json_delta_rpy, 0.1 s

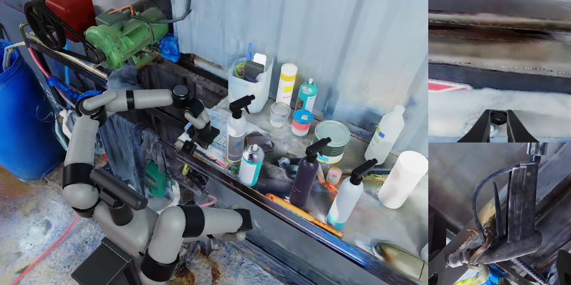R 299 48 -274, 96 19 -19, -26 64 -72, 75. L 409 26 12, 9 0 -100, -6 100 -1, 11. Camera -299 -523 1053, 54 38 -75, 58 -81 0

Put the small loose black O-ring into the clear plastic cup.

{"left": {"position": {"x": -0.3, "y": 0.0, "z": 1.3}, "grip": 0.06}}
